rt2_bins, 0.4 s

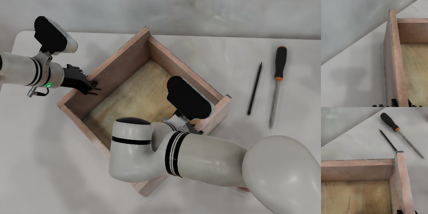R 367 -6 128, 31 -30 -90, -70 -71 0, 16. L 503 264 130, 30 -30 -91, -70 -71 0, 15. Camera 162 7 861, 34 9 -94, 2 -100 -9

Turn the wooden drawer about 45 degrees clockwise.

0 128 128 126 128 128 128 255 128 128 126 128 128 128 255
